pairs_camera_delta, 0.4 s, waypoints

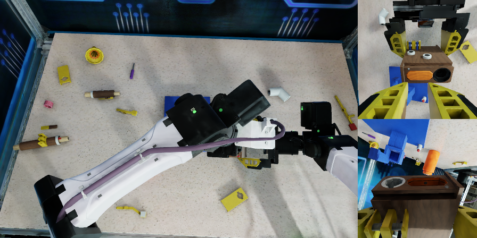R 164 60 715, -93 2 36, -2 99 -10, 76. L 120 36 633, 36 11 93, -4 99 -11, 22. Camera 826, 1 -43 -90

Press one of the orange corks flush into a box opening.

R: position x=+0 y=+0 z=+0 rotation rx=-0.1 ry=+0.1 rz=+0.0 grip=-41 | L: position x=+1 y=+2 z=+2 rotation rx=+0.0 ry=+0.0 rz=-0.3 grip=-1
